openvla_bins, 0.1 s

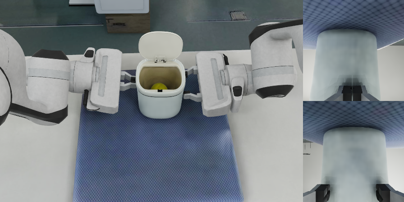R 95 -46 912, -100 7 4, 4 82 -57, 58. L -51 -53 915, 99 8 12, 0 -82 58, 1. Camera 874, 0 -56 -83

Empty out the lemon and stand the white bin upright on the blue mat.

127 128 128 128 128 128 190 129 128 128 128 128 128 0
